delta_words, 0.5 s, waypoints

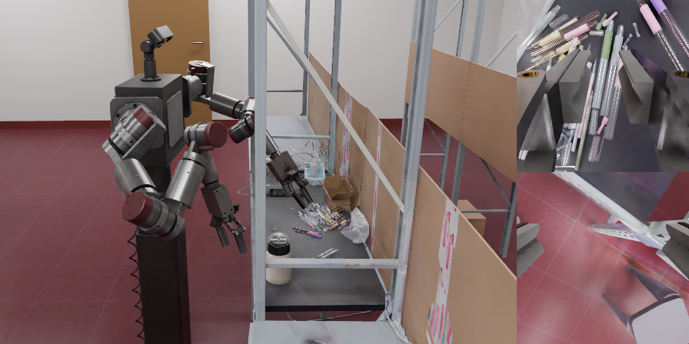R -66 719 1319, 30 95 -5, 55 -21 -81, 82. L 175 760 1756, 55 81 -20, -75 37 -55, 21. Camera 855, 0 34 94, 100 0 0

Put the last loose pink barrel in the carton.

R right 0 tipaway 0 L left 47 down 43 near 31 tipnear 21 ccw 23 tipleft 9 open 1
